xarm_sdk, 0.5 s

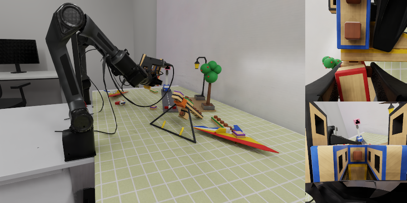R 311 -79 192, 51 84 -19, 80 -55 -23, 31. L 342 -34 196, 67 -74 -12, -43 -25 -87, 43. Camera 32 -842 319, 35 89 -28, 93 -36 1
right.set_servo_cartesian([310.8, -79.1, 192.0, -129.8, -72.4, 6.9])
right.set_gripper_position(265)
left.set_servo_cartesian([342.4, -34.5, 196.2, -97.6, -29.1, -134.2])
left.set_gripper_position(363)

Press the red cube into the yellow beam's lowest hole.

right.set_servo_cartesian([307.3, -74.8, 174.1, -135.6, -69.8, 13.3])
right.set_gripper_position(0)
left.set_servo_cartesian([325.6, -52.7, 218.2, -93.1, -28.0, -139.5])
left.set_gripper_position(0)
